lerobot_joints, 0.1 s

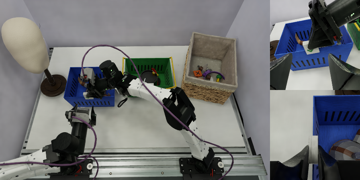R joints 51 128 108 -9 -35 -17, 308 231 162, -1 92 -40, 100 1 -1, 14. L joints -71 19 12 18 -68 22, 203 217 229, 100 -5 8, -3 -98 -19, 62. Camera -162 3 941, 53 0 -85, -1 -100 0
{"right_j1.pos": 51.2, "right_j2.pos": 128.2, "right_j3.pos": 107.8, "right_j4.pos": -9.1, "right_j5.pos": -35.0, "right_j6.pos": -17.4, "right_grip.pos": 14, "left_j1.pos": -71.2, "left_j2.pos": 18.7, "left_j3.pos": 12.4, "left_j4.pos": 18.1, "left_j5.pos": -67.8, "left_j6.pos": 21.8, "left_grip.pos": 64}

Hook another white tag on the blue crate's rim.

{"right_j1.pos": 51.3, "right_j2.pos": 128.5, "right_j3.pos": 104.9, "right_j4.pos": -5.9, "right_j5.pos": -34.6, "right_j6.pos": -17.4, "right_grip.pos": 0, "left_j1.pos": -71.2, "left_j2.pos": 18.7, "left_j3.pos": 12.4, "left_j4.pos": 18.1, "left_j5.pos": -67.8, "left_j6.pos": 21.8, "left_grip.pos": 65}
